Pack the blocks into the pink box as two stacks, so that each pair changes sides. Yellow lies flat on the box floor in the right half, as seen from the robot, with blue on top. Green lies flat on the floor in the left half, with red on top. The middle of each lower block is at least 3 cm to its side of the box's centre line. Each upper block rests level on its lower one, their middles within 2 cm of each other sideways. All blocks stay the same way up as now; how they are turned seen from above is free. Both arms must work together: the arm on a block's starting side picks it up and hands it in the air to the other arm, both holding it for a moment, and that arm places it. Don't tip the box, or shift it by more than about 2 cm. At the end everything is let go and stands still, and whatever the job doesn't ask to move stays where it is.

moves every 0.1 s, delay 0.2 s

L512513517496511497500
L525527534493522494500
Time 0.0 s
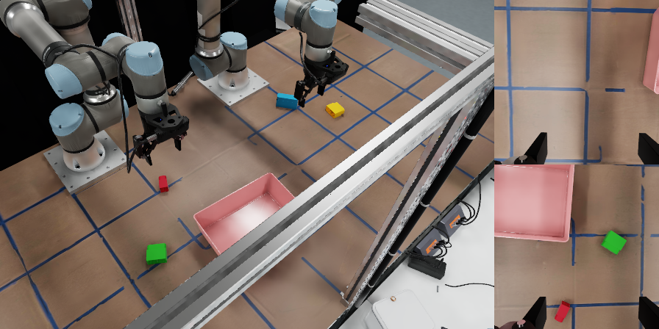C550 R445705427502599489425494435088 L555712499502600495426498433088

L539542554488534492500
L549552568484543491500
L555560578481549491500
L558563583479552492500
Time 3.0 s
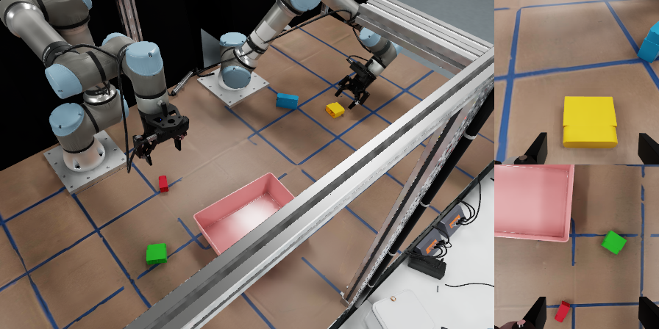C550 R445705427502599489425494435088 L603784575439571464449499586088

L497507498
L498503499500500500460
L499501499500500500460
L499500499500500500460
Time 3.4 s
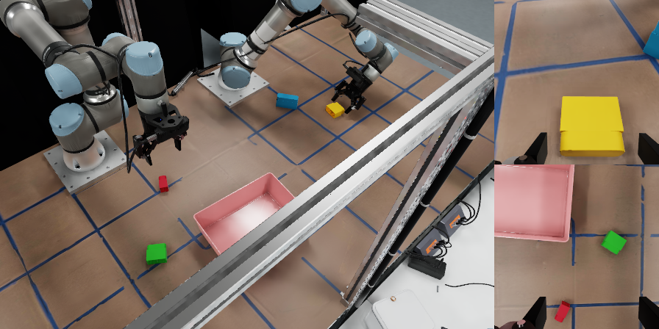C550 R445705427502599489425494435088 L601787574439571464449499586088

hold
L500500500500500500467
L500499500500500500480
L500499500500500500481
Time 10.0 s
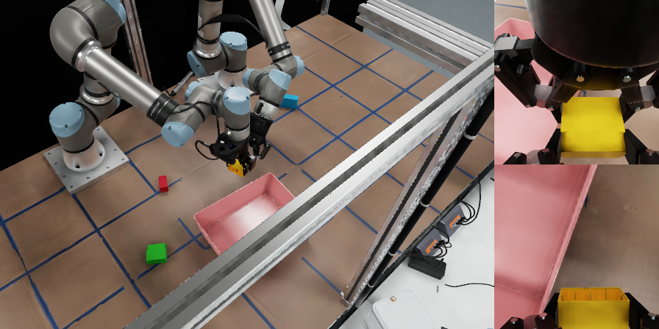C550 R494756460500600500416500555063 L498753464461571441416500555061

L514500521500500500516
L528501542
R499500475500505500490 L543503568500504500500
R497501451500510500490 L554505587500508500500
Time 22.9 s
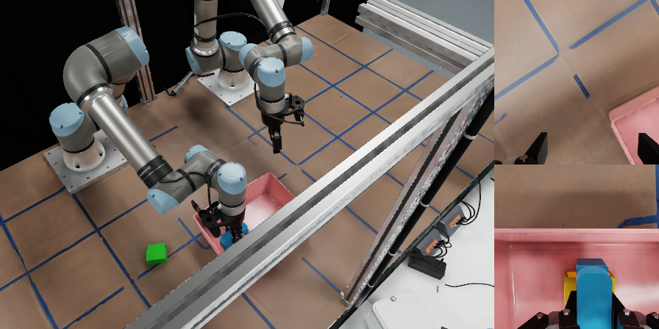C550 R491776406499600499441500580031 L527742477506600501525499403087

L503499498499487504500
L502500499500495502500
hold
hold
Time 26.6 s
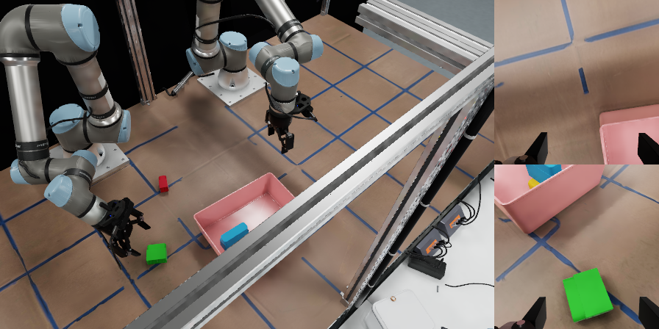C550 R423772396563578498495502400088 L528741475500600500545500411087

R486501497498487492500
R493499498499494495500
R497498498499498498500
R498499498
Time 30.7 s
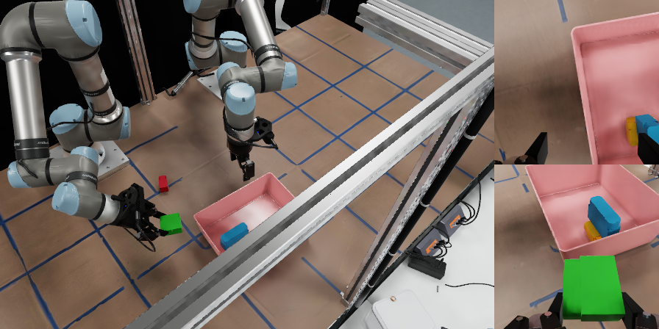C550 R447755409568571520527500404056 L492741441500600500545500411087

R585493559500485500490 L479503482
R572500550500487500490 L492502493
R560504542500489499490 L498502499
R537504525500493499490
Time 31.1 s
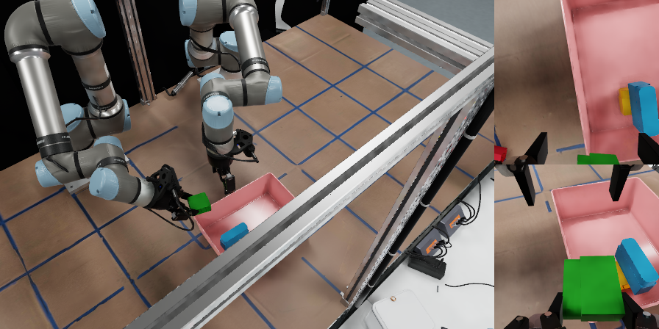C550 R468752424564571529540501408056 L483741433500600500545500411087

R518502512499497499490
R507501503
hold
hold
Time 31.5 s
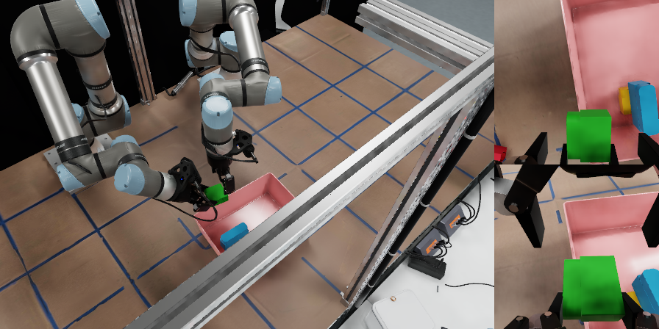C550 R476753430563571532545500411056 L483741433500600500545500411087

hold
hold
hold
L499519499
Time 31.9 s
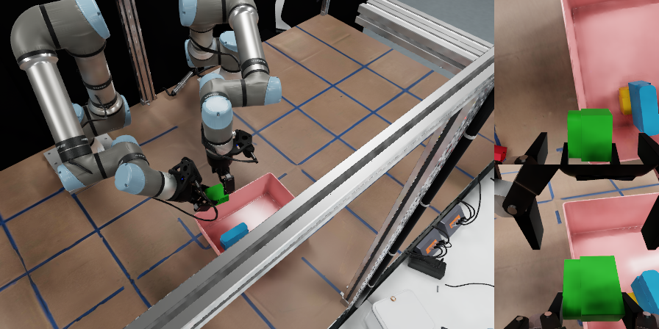C550 R476753430564571531545500411056 L483741433500600500545500411087

L499536498
L499541498
L499542499
L499531499
L500521500
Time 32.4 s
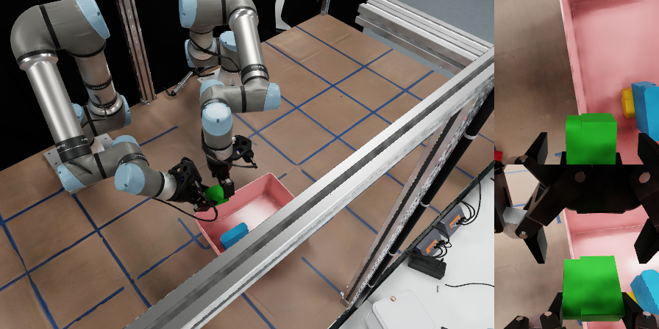C550 R476753430564571531545500410056 L482749433500600500545500411087

L500511500
L500505500
L500502500500500500460
L500500500500500500460
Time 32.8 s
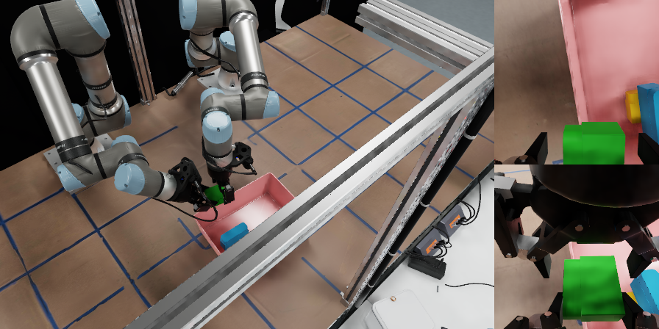C550 R476753430564571531545500410056 L482754433500600500545500411087

L500500500500500500460
hold
L500499500500500500461
L500499500500500500475
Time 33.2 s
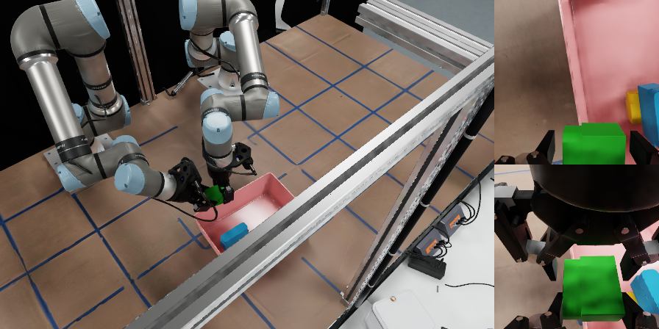C550 R476753430564571531545500410056 L482754433500600500545500411060

L500499500500500500480
L500499500500500500480
L500499500500500500480
hold
R500499500500500500520
R500499500500500500520
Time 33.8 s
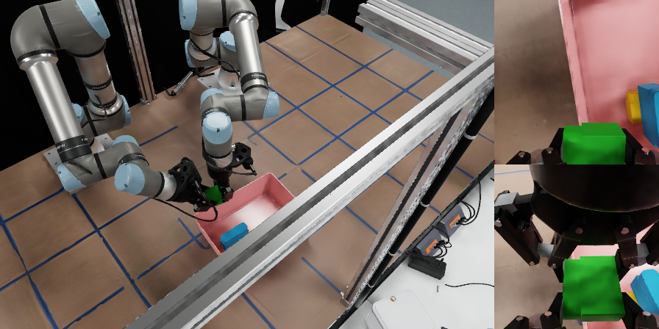C550 R476753430564571531545500410056 L482754433500600500545500411056

R500499500500500500520
R500499500500500500520
R478500491500499500515
R457501481
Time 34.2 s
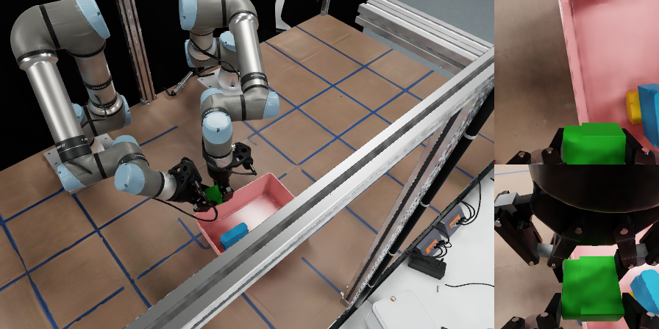C550 R476753430564571531545500410076 L482754433500600501545501411056

R433506480500490501500 L521501499500498500490
R415511483501482501500 L543503499500496499490
R414521507501462501494 L569505498500493499490
R419527530501446500494 L589506498500491499490
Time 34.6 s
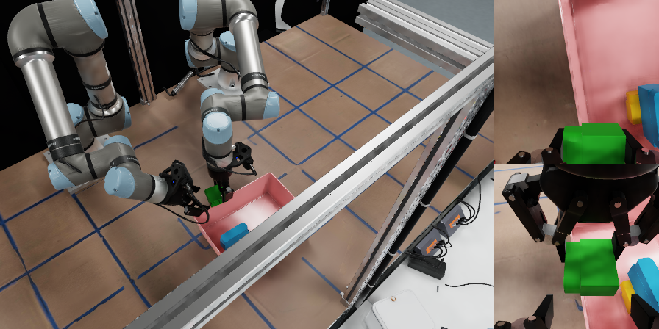C550 R465754426562571534548500413076 L484754433500600501545501411056

R433531549501437499494 L602511498501489499490
R445532561502433499490 L609515498501489499490
R451532562502433499500 L602526498501489499490
R453531561502434499500 L592536499501491499490
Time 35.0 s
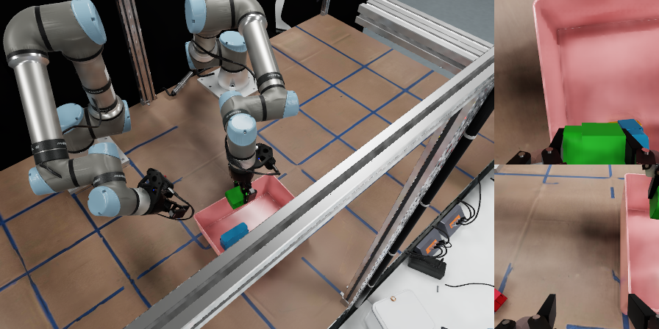C550 R447760432541572556581500441070 L505755432501600501552500415056

R453530557502436500500 L568551500501493499490
R453530553501439500500 L546563500500495499490
R459526544501447500500 L523571501
R465522537501456500500 L506577502500499500490
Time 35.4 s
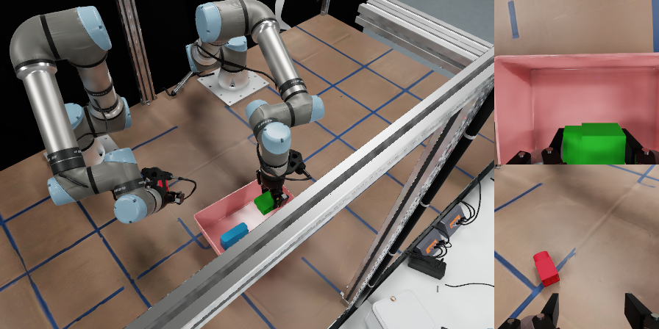C550 R436768447506571570600500492066 L526764431501600501558500419056

R478514523501472500500 L499570502
R489507512501487500500 L496561502
R495503505501495501500 L496544501
R498502502 L497530501
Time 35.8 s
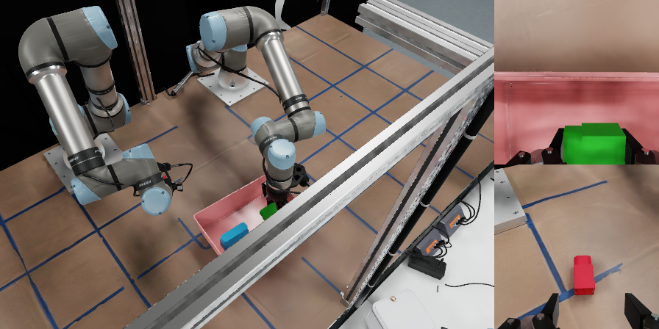C550 R429772455483571568597500525066 L528781432502600501559500419056

R499501501 L498517501
L499509501
L499505501
L499503501
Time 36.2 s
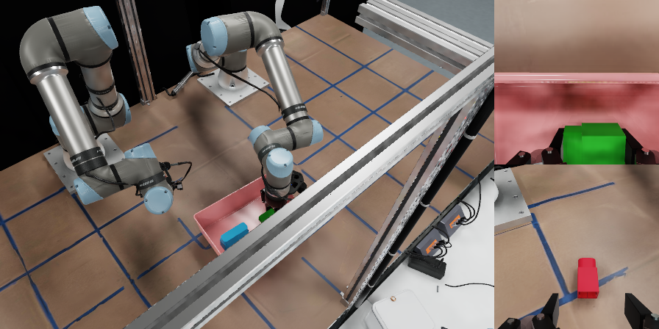C550 R428772455482571568597500526066 L527788432501600501559500419056

L499502501
L499502501
L499502501
L499502501
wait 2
R497520515500500499492 L499501501501501500520
R493539531500501499492 L499501501501501500520
R492547535500501499492 L499501501501501500520
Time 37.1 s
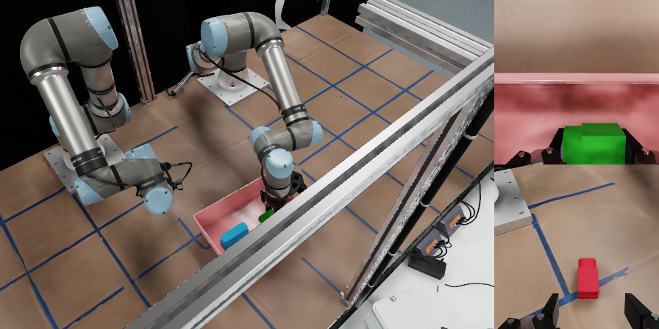C550 R428773455482571568597500526066 L527788432501600501559500419056

R492549535 L499500501501501500520
R494537525 L500474500500500500516
R496525515 L501447499
R498515508 L501418499
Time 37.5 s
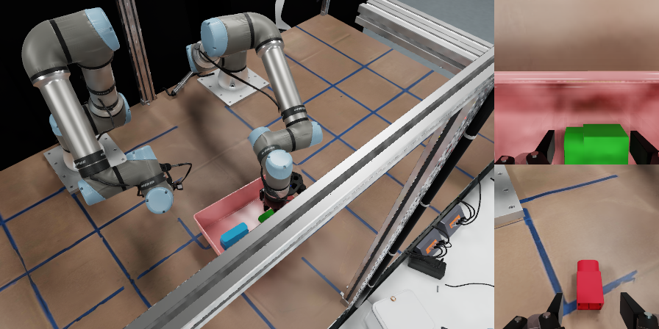C550 R426784463483571568597500525058 L527789432501600502558501419076

R499508504 L501396499
R500503502500500500460 L501397499
R500501502500500500460 L501404500
R500500501500500500460 L500435500
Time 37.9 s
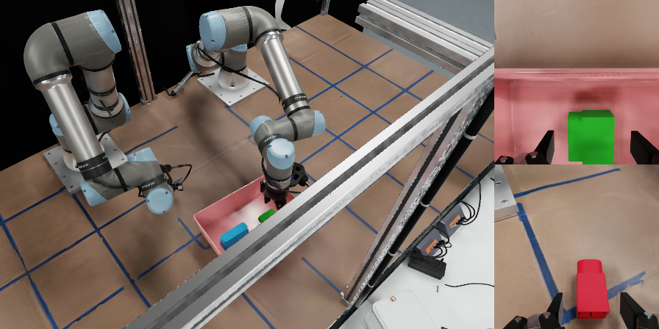C550 R426787465483571568597500525058 L527770432501600502558501419076

L500464500
R500500500500500500465 L500483500
R500500500500500500479 L500493500
R500500500500500500479 L500495500
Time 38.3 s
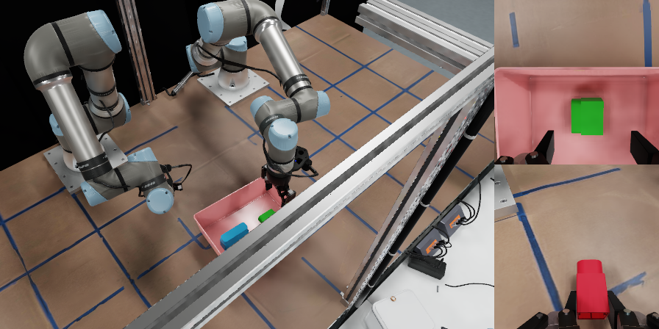C550 R426787465483571569597500525031 L527756432501600502558501419076

R500500500500500500479 L500496500
L500496500
L500496500
L500497500
L500497500
hold
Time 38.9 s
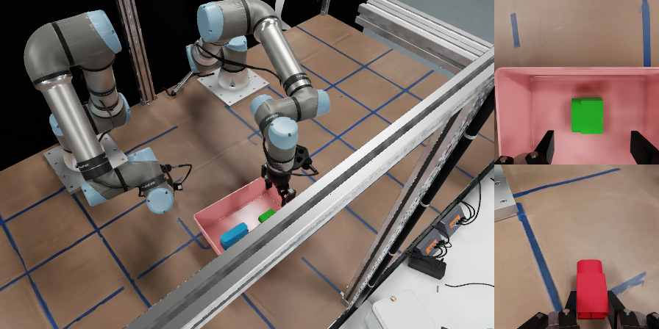C550 R426787465483571569597500525031 L527756432501600502559500419076

hold
hold
hold
hold
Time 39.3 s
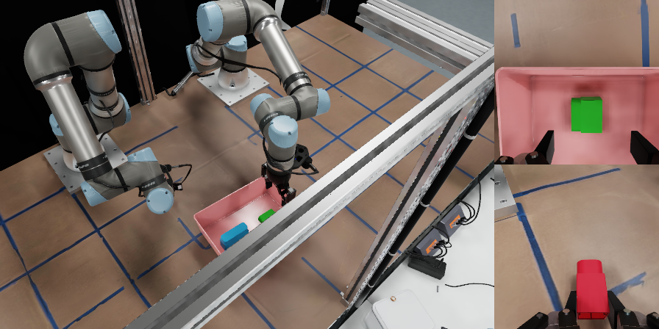C550 R426787465483571569597500525031 L527755432501600501559500419076

R502478499500502500490 L478495505500502500481
R505457497500505500490 L455488511500504500481
R517439490500516500490 L428480518500506500481
R528429483500527500490 L408474523500508501490
R544438474500544500490 L395470526499509501493
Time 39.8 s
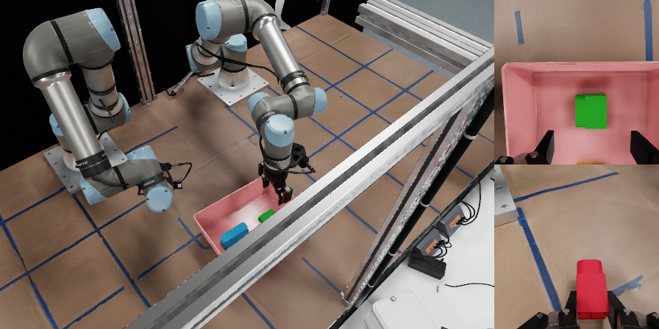C550 R427782465484571569597500522031 L520753433501600501557500418064

R557449466500557500490 L387468528499510501500
R563458463500563500490 L389469529499509501500
R564463461500564500490 L393470528500509501500
R562464461501563500490 L409475525500508501500
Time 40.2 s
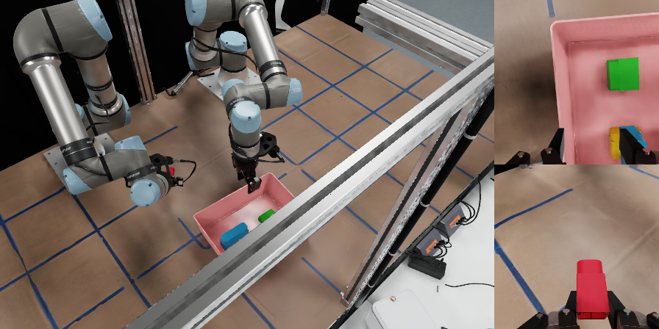C550 R438768459511571570599500485031 L495746439501600500551500414057

R560463462501562499490 L423479521500506501500
R557464463501559499490 L452487513500504500500
R555464465501556499490 L477494507
R546469470501548499490 L491498503
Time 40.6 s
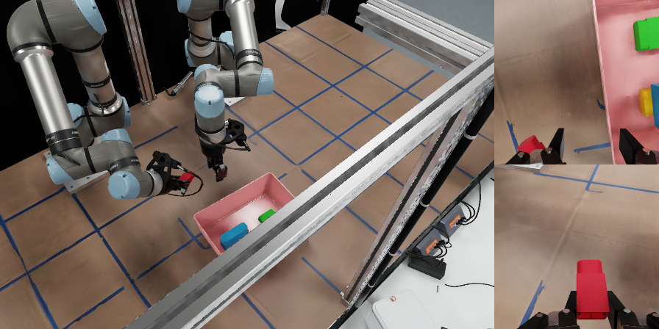C550 R453760450544571554577500437031 L474740445500600500545500411057

R538473476501540499490
R524482486500524499490
R511490494500512499490
R504495498500504499490
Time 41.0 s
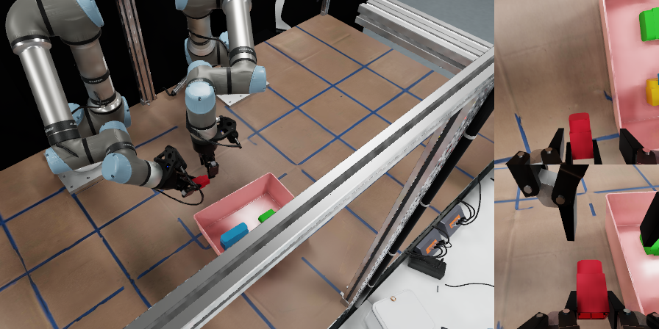C550 R464753443562571534548500412031 L471740445500600500545500410057

hold
hold
hold
hold
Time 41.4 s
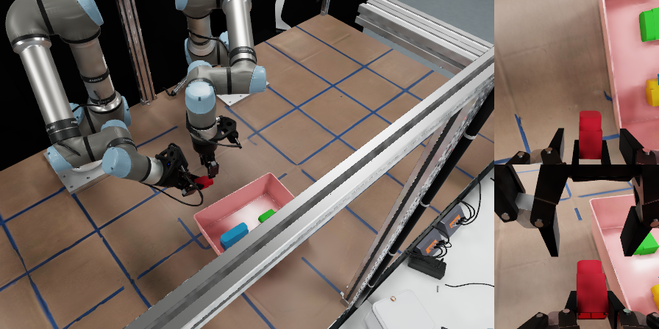C550 R465752442563571531544500410031 L471740446500600500544500410057

hold
L498517498
L496535496
L497541496
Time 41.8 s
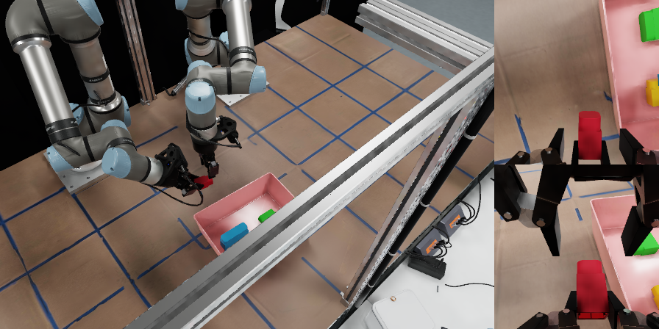C550 R465752442563571532545500411031 L471740446500600500544500410057

L497544497
L499534499
L500524500
L500515500
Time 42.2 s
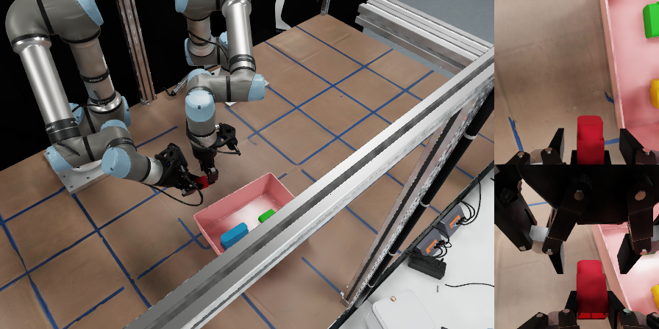C550 R465752442563571532545500411031 L471749445500600500544500410057

L500509500
L500505500500499500460
L500504500500499500460
L500503500501499500460
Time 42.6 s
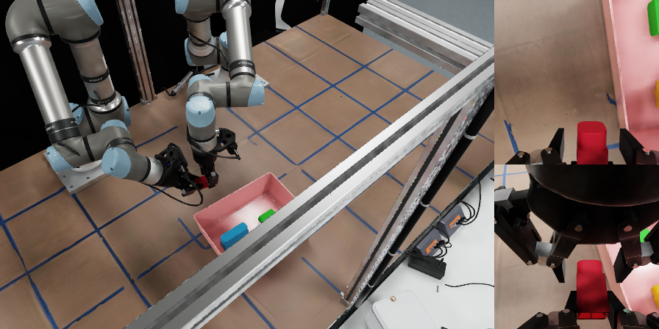C550 R465752442563571532545500410031 L471751445500600500544500410057

L500502500
L500501500501500500465
L500500500500500501479
L500499500500500500480
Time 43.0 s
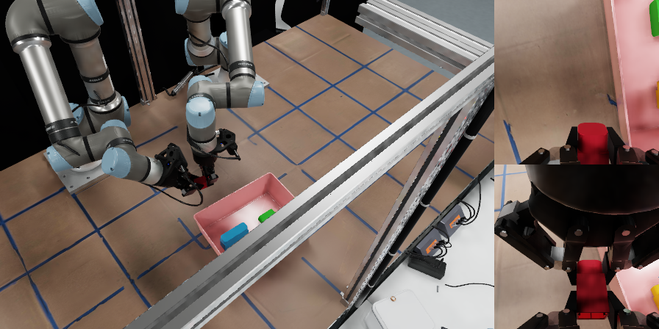C550 R465752442563571531545500410031 L471752445500600500545500411030

L500499500500500500480
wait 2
R500500501500500500519
R500500501500500500519
R500500501500500500519
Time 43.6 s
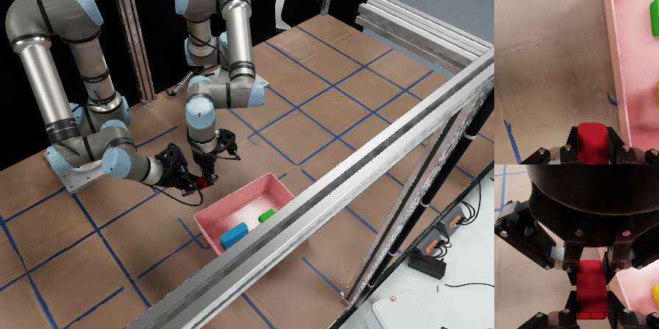C550 R465752442563571531545500410031 L471752445500600501545500411030

R500500500500500500519
R481500491500500500514
R463500482
R440497471 L523501494500498500490
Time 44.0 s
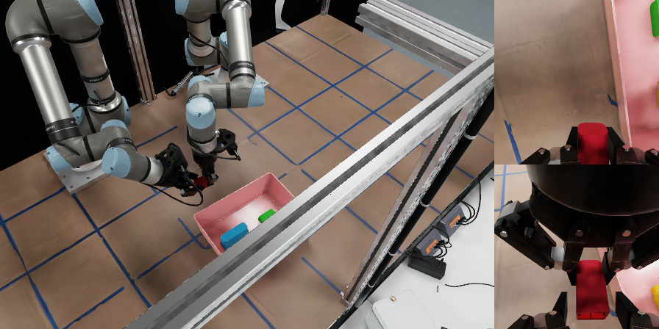C550 R465751442563571531545500411050 L471752445500600501545500411030

R424495464 L545503489500496500490
R416488460500500500538 L572505482500494500490
R412481459501500500538 L592507477500492500490
R424476464500500500538 L606508474500491499490
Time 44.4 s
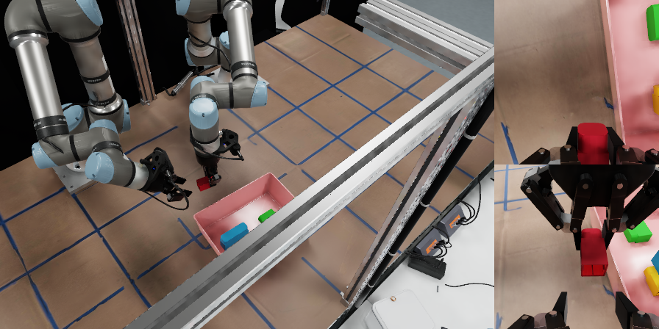C550 R450751435563571531545500411050 L477752443500600500547500412030

R437475471500500500538 L614509472501490499490
R461482483500500500525 L614512472501490499490
R481489493500500500510 L612515473501490499490
R493495498 L600526477501492499490
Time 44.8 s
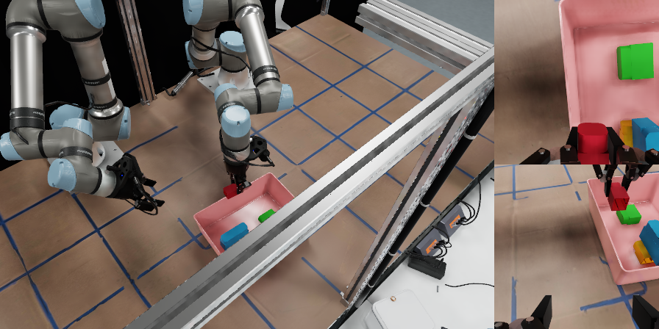C550 R433745426563571531545500411088 L502754436501600500553500415030

R499498500 L588536480501493499490
L562552487501495499490
L540564492500497500490
L517567497
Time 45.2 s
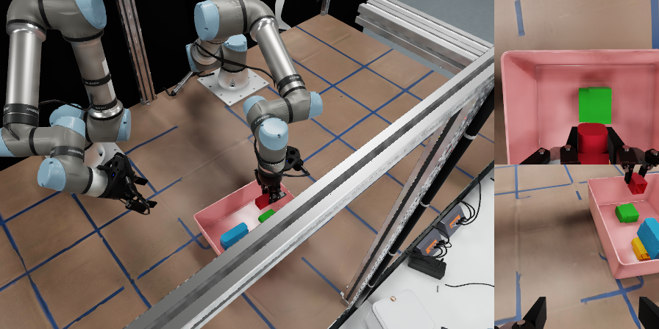C550 R431744425563571531545500411088 L525760431501600501559500419030

L501566501
L495551503
L495536503
L496521502
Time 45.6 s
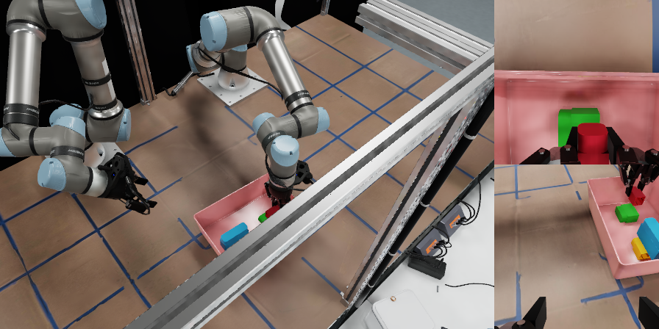C550 R431744425563571532545500411088 L529775430502600501560500420030

L497510502
L498505501
L498503501
L499502501
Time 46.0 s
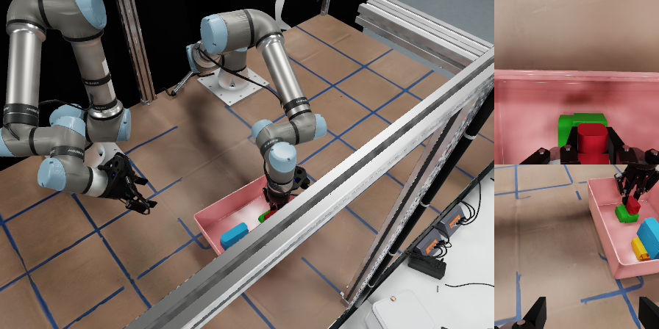C550 R431744425563571531545500411088 L528779430501600501560500420030

L499502501
L499502501
L499502501
L499502501
L499502501
L499502501501501500520
L499501501501501500520
L500501501501501500520
L500501501501500500520
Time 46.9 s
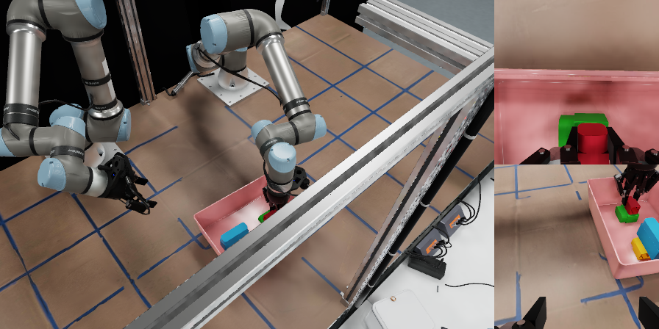C550 R431744425563571531545500411088 L528780430501600501560500420030

L501481500500500500515
L501460499
L501439499
L501422498
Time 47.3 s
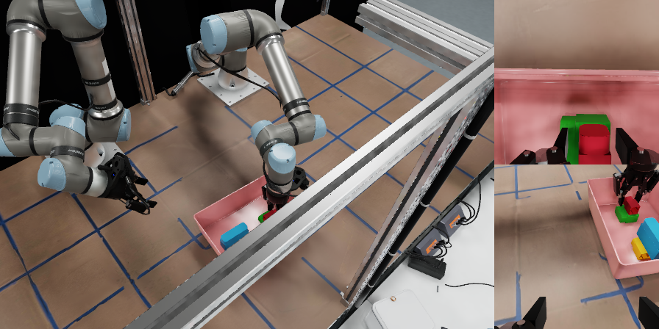C550 R431744425563571531545500411088 L528779431501600502560501420050

L501423499499500499538
L501428499499500499539
L501451500499500499539
L501472500500500500539
